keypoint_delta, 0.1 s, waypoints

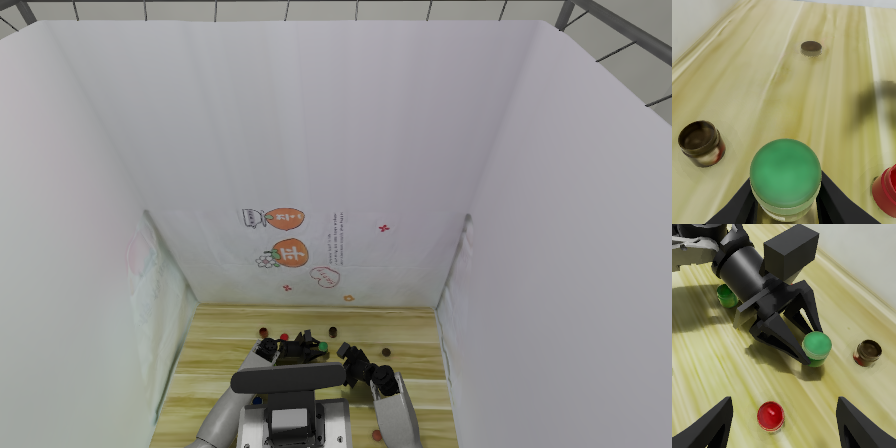R -5 1170 480, -68 54 50, 58 -3 81, 63. L -65 1271 567, 89 41 19, 21 -1 -98, 34. Camera 1332, -1 72 69, 100 1 0

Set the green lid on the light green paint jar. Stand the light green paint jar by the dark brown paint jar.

R516492458508494537539497522 L539501508497501518495501505
